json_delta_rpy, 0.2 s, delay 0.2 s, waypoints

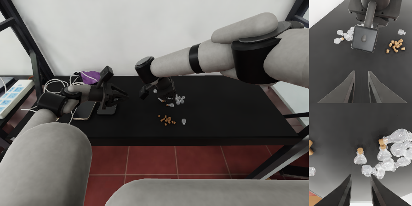R 533 -9 44, 5 -44 -90, 100 8 1, 26. L 503 182 85, 31 -86 -41, -94 -34 1, 19. Base. Camera 64 62 499, 70 1 -72, 1 -100 0

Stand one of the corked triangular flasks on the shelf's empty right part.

{"right": {"position": {"x": -0.9, "y": 0.0, "z": -18.7}, "rotation": {"roll": 0.4, "pitch": 0.2, "yaw": -0.7}}, "left": {"position": {"x": -0.1, "y": -0.2, "z": -0.4}, "rotation": {"roll": 0.1, "pitch": 0.4, "yaw": 0.7}, "grip": 0.20}, "base": {"forward": -0.1, "left": 0.0, "turn_left": 0.0}}
